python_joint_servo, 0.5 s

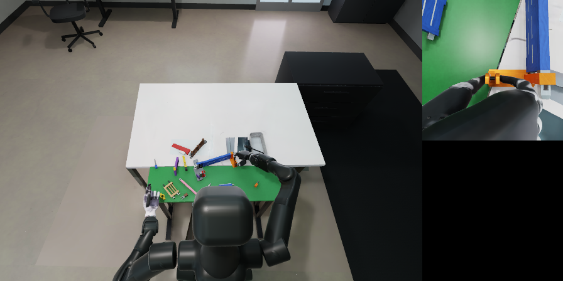R joints -81 -37 115 29 39 -3 0, 541 -155 37, -16 40 -90, 95 30 -4, 18, tips 2 93 166, 2 132 184, -10 96 122, -27 101 119, -48 106 117. L joints 13 41 -12 -33 -100 -24 28, 358 342 171, 71 -14 70, 70 29 -65, 21, tips -4 104 163, -3 145 171, 7 110 114, 24 113 115, 42 111 114. Camera -88 40 1249, 56 -3 -83, -4 -100 1
right.servo_j([-1.417, -0.645, 2.000, 0.508, 0.682, -0.046, 0.005])
right.gripper.move(0.018)
right.move_thumb(0.002, 0.093, 0.166)
right.move_index(0.002, 0.132, 0.184)
right.move_middle(-0.010, 0.096, 0.122)
right.move_ring(-0.027, 0.101, 0.119)
right.move_little(-0.048, 0.106, 0.117)
left.servo_j([0.229, 0.715, -0.215, -0.581, -1.738, -0.424, 0.484])
left.gripper.move(0.021)
left.move_thumb(-0.004, 0.104, 0.163)
left.move_index(-0.003, 0.145, 0.171)
left.move_middle(0.007, 0.110, 0.114)
left.move_ring(0.024, 0.113, 0.115)
left.move_little(0.042, 0.111, 0.114)

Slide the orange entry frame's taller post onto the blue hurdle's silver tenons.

right.servo_j([-1.421, -0.641, 1.999, 0.491, 0.684, -0.030, -0.004])
right.gripper.move(0.000)
left.gripper.move(0.025)
